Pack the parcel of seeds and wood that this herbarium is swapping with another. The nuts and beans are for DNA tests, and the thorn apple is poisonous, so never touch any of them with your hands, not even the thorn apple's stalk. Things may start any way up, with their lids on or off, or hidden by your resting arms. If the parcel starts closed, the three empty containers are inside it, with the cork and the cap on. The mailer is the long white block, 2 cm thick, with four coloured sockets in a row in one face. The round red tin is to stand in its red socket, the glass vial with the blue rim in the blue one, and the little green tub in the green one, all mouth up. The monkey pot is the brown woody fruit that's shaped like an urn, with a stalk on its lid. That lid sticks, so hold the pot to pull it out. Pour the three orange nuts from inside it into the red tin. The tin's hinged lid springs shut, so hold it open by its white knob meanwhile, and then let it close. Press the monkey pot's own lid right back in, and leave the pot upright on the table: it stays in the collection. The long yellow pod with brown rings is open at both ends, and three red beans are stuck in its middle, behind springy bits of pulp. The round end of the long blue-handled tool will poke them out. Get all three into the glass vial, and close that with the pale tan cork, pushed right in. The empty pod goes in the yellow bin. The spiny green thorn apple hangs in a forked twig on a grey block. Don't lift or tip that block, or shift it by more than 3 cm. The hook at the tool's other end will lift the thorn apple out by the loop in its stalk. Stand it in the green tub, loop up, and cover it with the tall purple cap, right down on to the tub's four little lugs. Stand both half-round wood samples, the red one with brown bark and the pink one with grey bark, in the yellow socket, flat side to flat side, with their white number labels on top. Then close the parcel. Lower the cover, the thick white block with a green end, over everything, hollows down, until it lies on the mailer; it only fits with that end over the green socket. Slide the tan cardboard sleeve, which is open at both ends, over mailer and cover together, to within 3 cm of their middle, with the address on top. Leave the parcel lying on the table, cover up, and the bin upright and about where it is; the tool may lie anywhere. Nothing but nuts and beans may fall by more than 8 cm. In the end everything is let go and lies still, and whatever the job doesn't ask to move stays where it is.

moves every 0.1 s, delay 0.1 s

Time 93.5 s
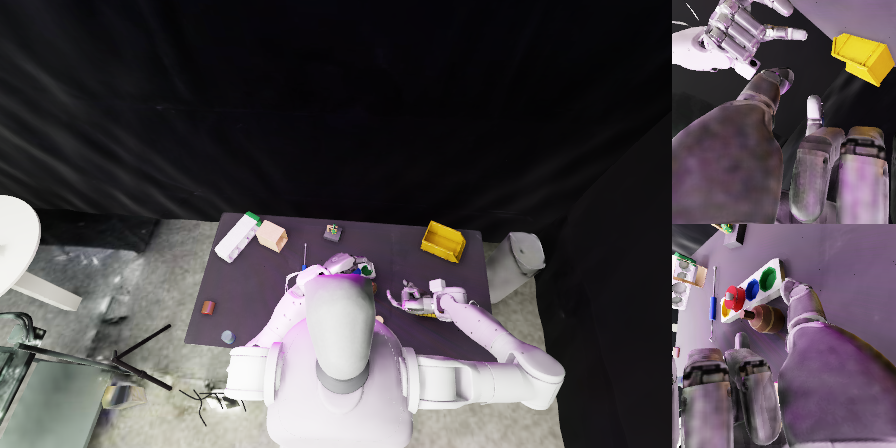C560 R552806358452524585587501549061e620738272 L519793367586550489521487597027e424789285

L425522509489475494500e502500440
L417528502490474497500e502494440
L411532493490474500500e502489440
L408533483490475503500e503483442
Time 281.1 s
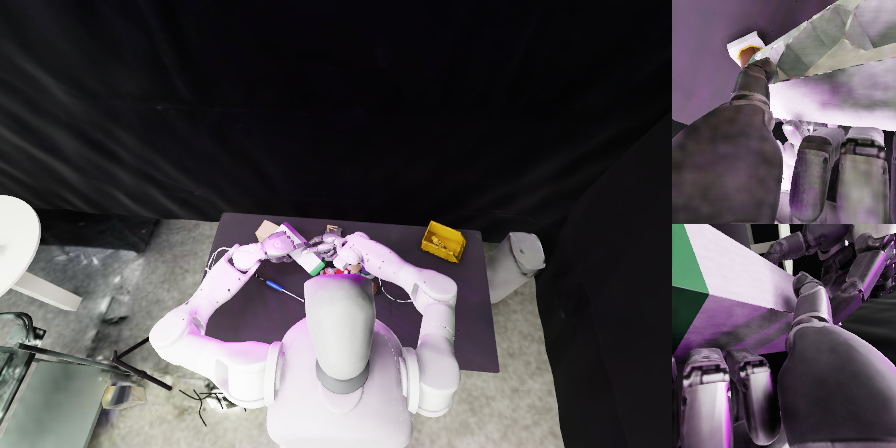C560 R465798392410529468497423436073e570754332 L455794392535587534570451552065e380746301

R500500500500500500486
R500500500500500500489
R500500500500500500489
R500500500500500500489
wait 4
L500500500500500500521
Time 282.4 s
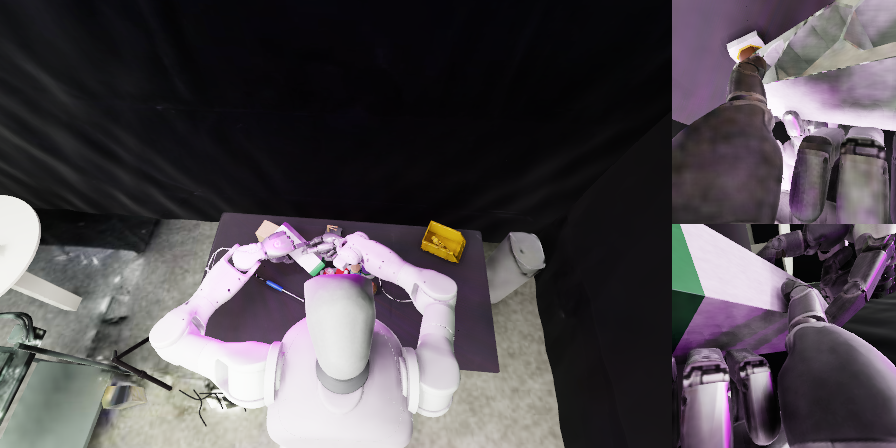C560 R464798392410529468497423437062e570754332 L455794391535587534570451552079e380745301

hold
L491485497e494491493
L475451486500499499500e482470477
L469428474e476453464
L478444474500500502500e483459470
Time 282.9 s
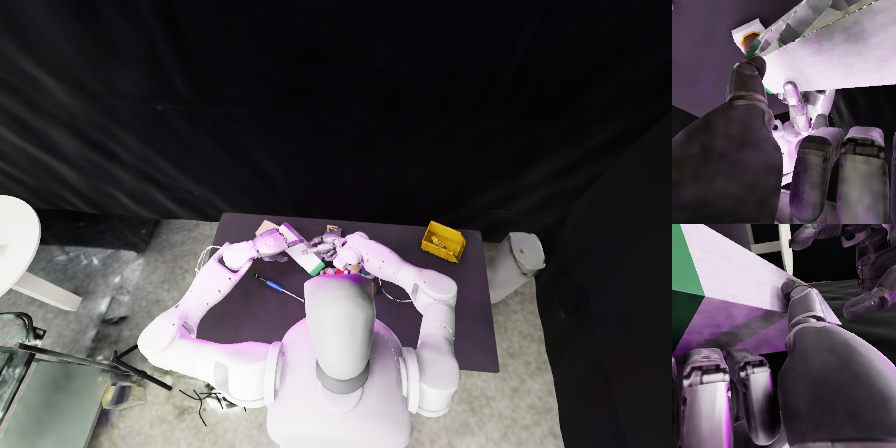C560 R464798392410529468497423437062e570754332 L448775386537586535569450553079e376738295

L491478487e494481487
L498497497
hold
hold
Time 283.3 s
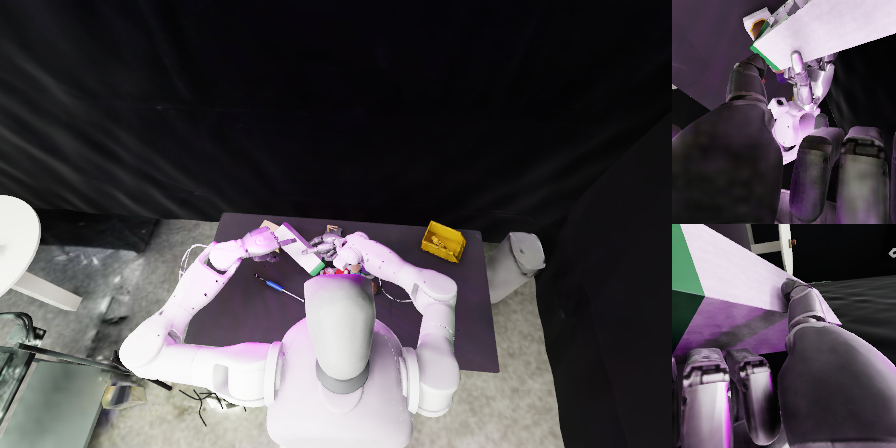C560 R464798392410529468497423436062e570753332 L446770382535587534570451553079e373730289

hold
R500488500
R500475500
R500470501
R501471500e508474508
R501484500e505479507
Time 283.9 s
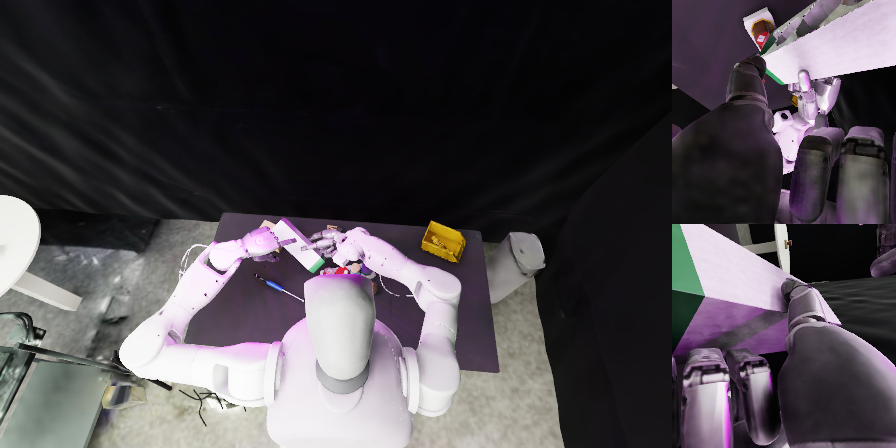C560 R464788392410529468498423437062e572750333 L446770382535587534570451553079e373730289

R501496501
hold
hold
hold
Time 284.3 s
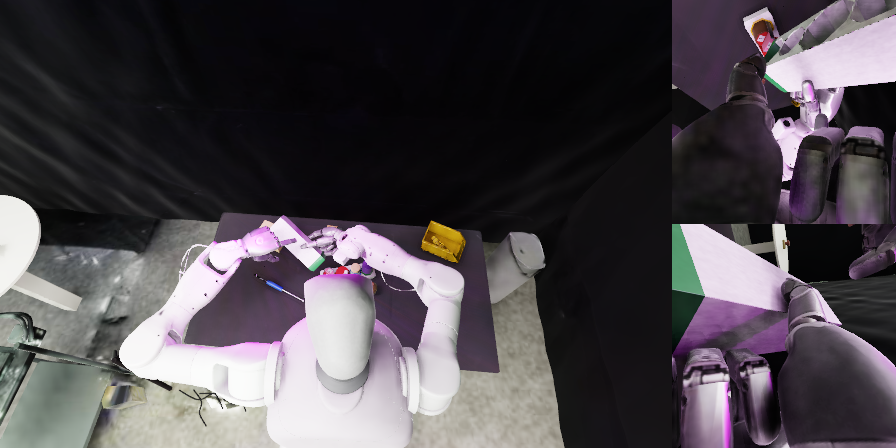C560 R465785392410529468497423436062e573746334 L446770382535587534570451553079e373730289

R501500499501500499490e501500500
R503501498503498499490e503501498
R507502497505496498490e506503497
R510503494508495497490e510505494
R513504492511494496490e513507492
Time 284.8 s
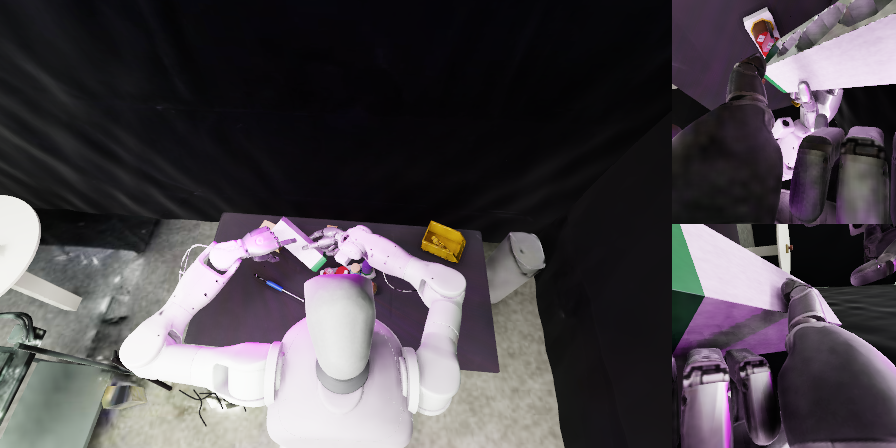C560 R466786391412533466498427432062e575747333 L446770382535587534570451553079e373730289

R517505492513493495490e515508490
R520506491514492494490e517508489
R523507491515491493490e518508487
R525508491516490492490e519508486
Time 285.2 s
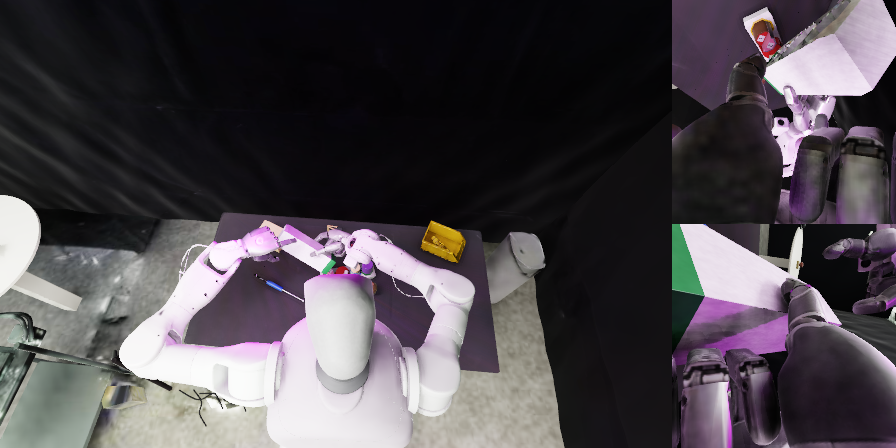C560 R474789387419547465502442419062e581750329 L446770382535587534570451553079e373730289

R528508491517491490490e519507484
R530509492518491489490e520506483
R532510493518491488490e519506483
R532509494517492487490e518505482
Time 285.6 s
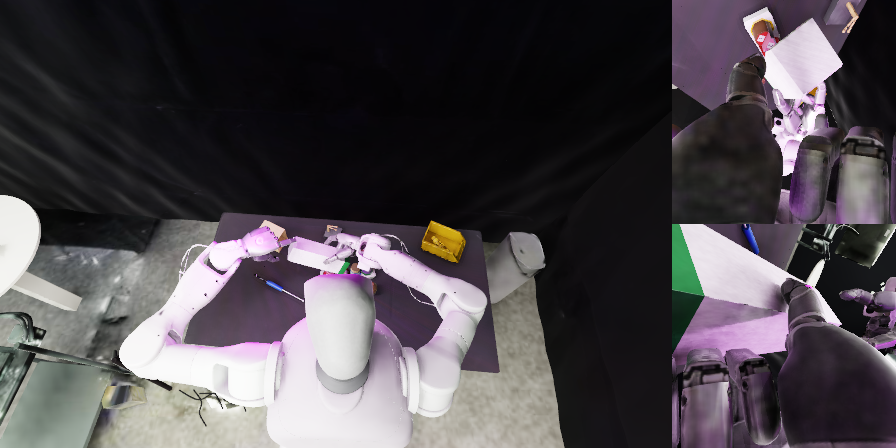C560 R486793383433567469507465407062e589753322 L446770382535587534570451553079e373730289

R533508495516493486490e517504483
R533507497515494486490e516503483
R531507498513495487490e514502485
R529505498512495488490e512501486
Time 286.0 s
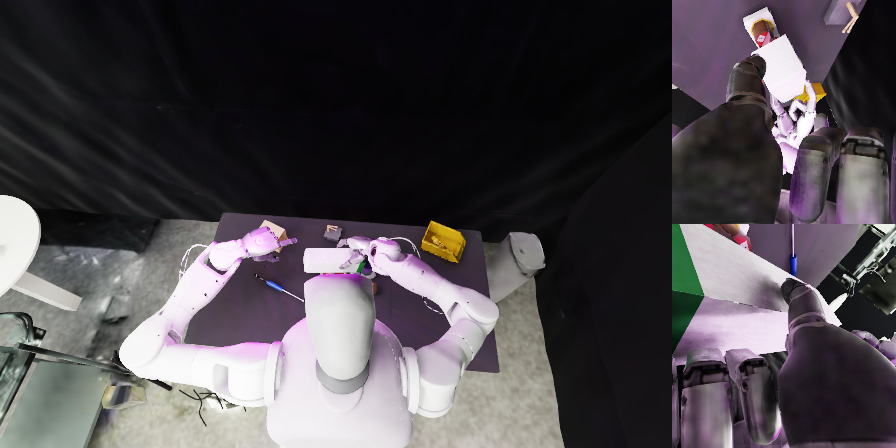C560 R500797381451585481512485402062e596754315 L446770382535587534570451553079e373730289

R525503499510496489490e511500488
R521502500508498490490e508500490
R516501500506498493490e506500493
R509501500504499496490e504500495
